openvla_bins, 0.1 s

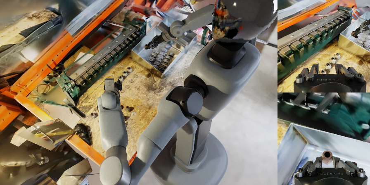R 58 -321 1592, -61 21 76, 33 -81 49, 26. L -134 -69 1252, -2 -40 92, 100 -2 1, 40. Camera 1277, 0 -52 -86

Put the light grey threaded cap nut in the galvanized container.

127 129 133 128 127 128 0 128 128 128 128 128 128 100
